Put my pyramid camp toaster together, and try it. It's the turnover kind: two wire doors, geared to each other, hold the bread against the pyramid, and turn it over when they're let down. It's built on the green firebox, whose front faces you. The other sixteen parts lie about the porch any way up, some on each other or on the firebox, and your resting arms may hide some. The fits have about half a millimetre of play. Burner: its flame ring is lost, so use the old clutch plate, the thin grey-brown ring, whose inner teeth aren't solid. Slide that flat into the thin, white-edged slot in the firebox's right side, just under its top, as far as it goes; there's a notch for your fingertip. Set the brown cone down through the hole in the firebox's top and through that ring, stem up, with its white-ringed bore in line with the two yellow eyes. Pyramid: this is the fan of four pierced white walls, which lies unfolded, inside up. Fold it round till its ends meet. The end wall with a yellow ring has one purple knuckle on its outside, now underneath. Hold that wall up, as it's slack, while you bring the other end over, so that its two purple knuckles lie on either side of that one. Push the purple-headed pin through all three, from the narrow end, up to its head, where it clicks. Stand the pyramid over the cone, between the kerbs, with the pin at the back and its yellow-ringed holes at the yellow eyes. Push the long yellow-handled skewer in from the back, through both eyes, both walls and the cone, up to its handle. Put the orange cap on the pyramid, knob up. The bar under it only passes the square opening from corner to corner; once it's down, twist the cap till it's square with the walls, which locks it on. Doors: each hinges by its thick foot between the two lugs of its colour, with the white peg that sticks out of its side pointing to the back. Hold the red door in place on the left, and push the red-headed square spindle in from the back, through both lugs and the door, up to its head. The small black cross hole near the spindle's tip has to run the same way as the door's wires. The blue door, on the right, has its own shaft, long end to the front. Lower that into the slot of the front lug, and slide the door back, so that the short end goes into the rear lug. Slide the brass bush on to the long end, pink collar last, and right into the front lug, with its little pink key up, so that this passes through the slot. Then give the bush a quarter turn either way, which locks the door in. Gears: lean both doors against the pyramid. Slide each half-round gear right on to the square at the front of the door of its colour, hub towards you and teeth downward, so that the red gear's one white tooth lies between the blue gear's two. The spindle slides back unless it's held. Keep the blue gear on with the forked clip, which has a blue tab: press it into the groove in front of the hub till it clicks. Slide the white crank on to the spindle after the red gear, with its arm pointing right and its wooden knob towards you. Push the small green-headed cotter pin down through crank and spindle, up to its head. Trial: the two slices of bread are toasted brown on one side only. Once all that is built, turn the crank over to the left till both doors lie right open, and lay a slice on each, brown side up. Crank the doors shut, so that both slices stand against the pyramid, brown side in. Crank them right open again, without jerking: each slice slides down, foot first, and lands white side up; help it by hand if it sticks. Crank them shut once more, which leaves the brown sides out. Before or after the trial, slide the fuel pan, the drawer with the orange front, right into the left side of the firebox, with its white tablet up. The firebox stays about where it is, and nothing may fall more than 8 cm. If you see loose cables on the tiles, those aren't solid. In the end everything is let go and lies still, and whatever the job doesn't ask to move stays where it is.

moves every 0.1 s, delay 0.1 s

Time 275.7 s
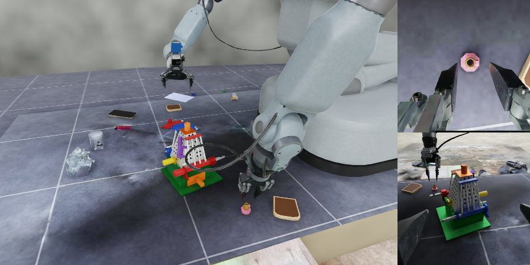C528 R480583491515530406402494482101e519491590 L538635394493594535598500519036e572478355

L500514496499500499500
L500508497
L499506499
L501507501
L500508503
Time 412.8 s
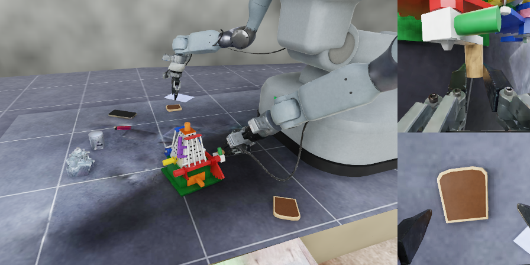C528 R461633598484599495477501597096e549541556 L519631449439572533458435564018e610521367

L498499498
L498500498
L498500498
L498499498
L498499498
L498500498
L498500498
L498499498
L498499498
L498500498
L498500498
L498499498
L498499498
L498500498
L498500498
L498499498
L498499498
L498500498
L498500498
L498499498
L498499498
L498500498
L498500498
L498499498
L498498498
L497496498
L496493499
L496491499
L496487499
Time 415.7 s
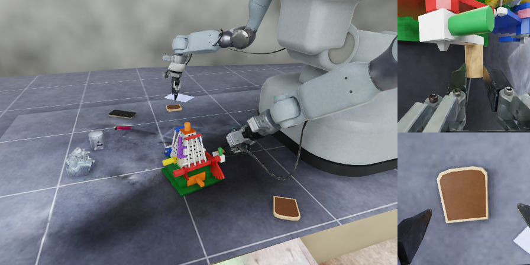C528 R461633598484599495477501597096e549541556 L519629449439572533458435564018e610520366

L496485499
L497484498
L498485496
L499485495
L500486494
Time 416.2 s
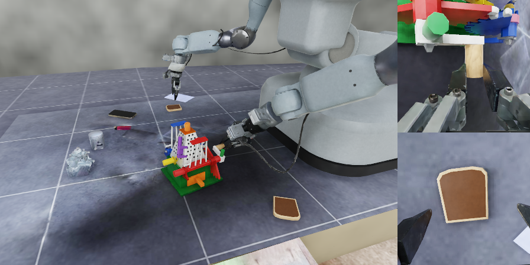C528 R461633598484599495477501597096e549541556 L519623449439572533458435564018e611517363

L501486492
L502487491
L502489490
L503490489
L503491488
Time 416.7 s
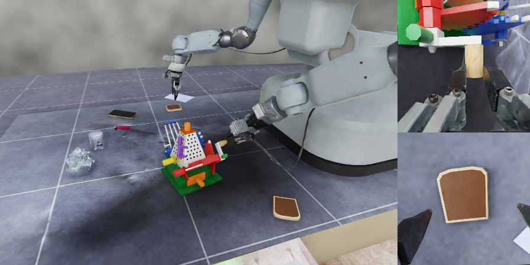C528 R461633598484599495477501597096e549541556 L521617445439572533458435564018e614512360

L504492487e512491495
L504494486e512492495
L504496486
L504498486
L504499485
